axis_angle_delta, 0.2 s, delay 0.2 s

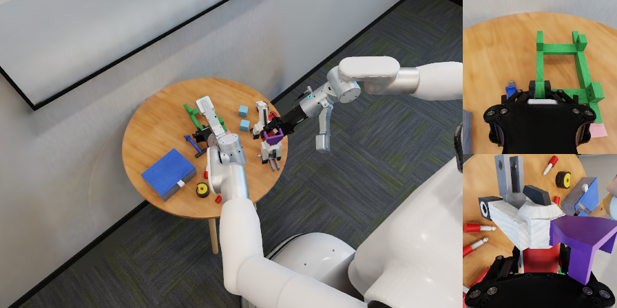R 458 -69 151, 31 64 -71, 31 63 71, 40. L 662 44 59, 80 -15 -58, -17 -99 1, 12. Camera 134 358 932, 38 -33 -86, -64 -77 0

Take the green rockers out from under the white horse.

right position: 0.0 0.0 0.0; gripper: 0.0
left position: 3.0 0.1 -2.4; rotation: 0.51 -0.44 -0.74 0.7; gripper: 0.0
